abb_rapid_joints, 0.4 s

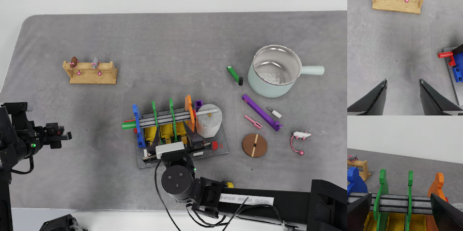R joints 71 94 45 36 56 9, 270 33 189, 96 22 -17, 23 -97 3, 65. L joints 19 54 58 -57 19 10, 251 332 214, 59 -9 -80, 2 -99 12, 33. Camera -1 2 866, 41 4 -91, 2 -100 -3
T_ROB_R: MoveAbsJ [71.2,93.9,44.9,35.6,55.6,9.2], vmax, fine, tool0;
T_ROB_R: g_MoveTo 64.8;
T_ROB_L: MoveAbsJ [18.6,54.4,57.8,-57.1,18.7,9.8], vmax, fine, tool0;
T_ROB_L: g_MoveTo 33.2;

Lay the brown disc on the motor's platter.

T_ROB_R: MoveAbsJ [67.0,78.5,43.5,5.6,46.0,19.1], vmax, fine, tool0;
T_ROB_R: g_MoveTo 88.1;
T_ROB_L: g_MoveTo 34.0;
